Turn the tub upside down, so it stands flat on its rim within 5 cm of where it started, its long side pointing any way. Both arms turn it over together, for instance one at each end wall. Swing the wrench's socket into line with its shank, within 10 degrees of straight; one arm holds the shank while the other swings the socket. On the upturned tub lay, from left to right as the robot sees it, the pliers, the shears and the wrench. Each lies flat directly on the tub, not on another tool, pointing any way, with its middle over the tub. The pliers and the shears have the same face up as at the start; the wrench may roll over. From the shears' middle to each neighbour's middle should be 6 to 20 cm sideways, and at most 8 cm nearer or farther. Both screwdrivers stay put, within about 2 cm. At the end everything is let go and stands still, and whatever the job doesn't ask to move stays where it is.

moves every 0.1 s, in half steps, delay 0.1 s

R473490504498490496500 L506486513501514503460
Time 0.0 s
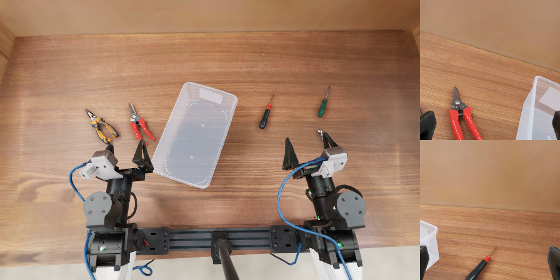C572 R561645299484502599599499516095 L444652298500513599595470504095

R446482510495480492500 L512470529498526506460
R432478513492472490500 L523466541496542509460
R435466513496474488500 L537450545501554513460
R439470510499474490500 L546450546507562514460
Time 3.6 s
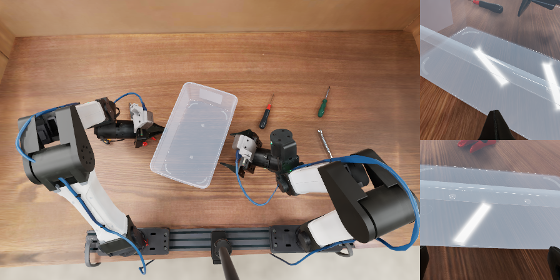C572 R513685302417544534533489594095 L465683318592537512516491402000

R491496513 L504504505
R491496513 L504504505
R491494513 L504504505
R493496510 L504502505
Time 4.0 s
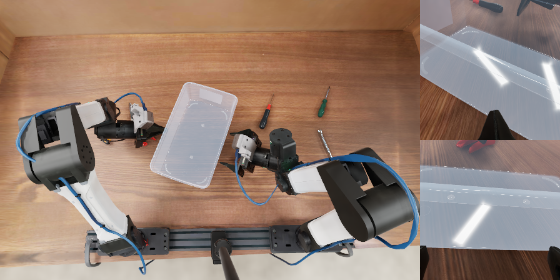C572 R513685303417543535533489594095 L465683318592537512516490402000

R497498505 L504500505
L501496506
L501496506
L500496504
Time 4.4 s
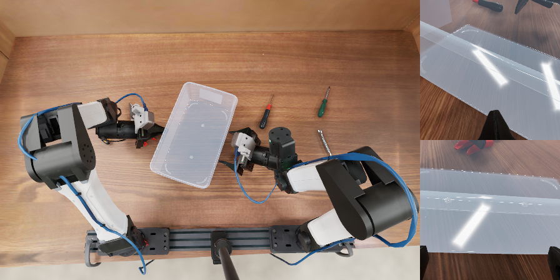C572 R512684304417543535534490594095 L466684318592537511516490402000

L500496504
L500496504
L500498504
L498498503
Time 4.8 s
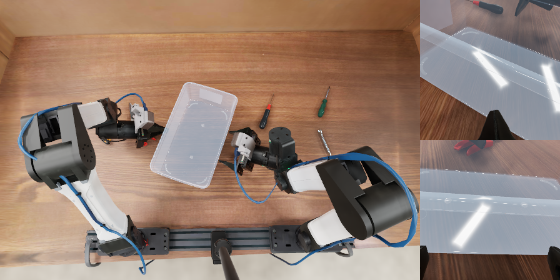C572 R512684304417543535534490594095 L466684318593536512516490402000

hold
hold
hold
hold
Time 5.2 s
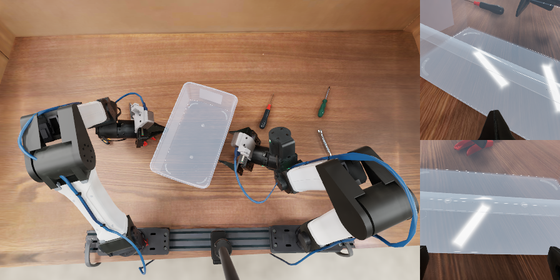C572 R512684304417543535534490594095 L466683318593536512516490402000

hold
R482496505502498501500 L516500494
R466492512503496502500 L535498487498502499500
R463486502498492506500 L544488469481500493500
R470482490493490510500 L542472461467498486500
R472442489483484520500 L543430463456494479500
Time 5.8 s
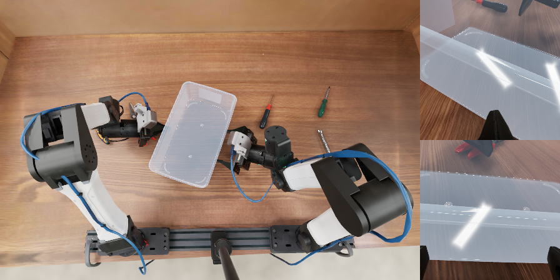C572 R509684305416542534533489594095 L467685320592537513517493402000

R473406490470480528500 L543392466449488472500
R474362500469478537500 L542370475449484469500
R475334510471478545500 L540370483447482471500
R477328516471482545500 L534386484445484474500
